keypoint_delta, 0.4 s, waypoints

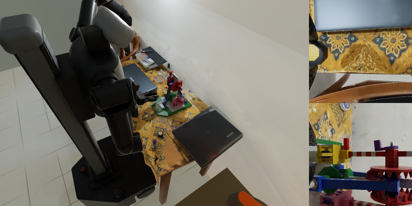R 16 882 870, 83 30 48, 50 1 -87, 24. L -237 847 1347, 0 100 2, -49 -2 87, 37. Camera 959, 0 74 67, 100 0 0

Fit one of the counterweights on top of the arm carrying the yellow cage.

R596495383504483504510460501 L498500499518501468482500532
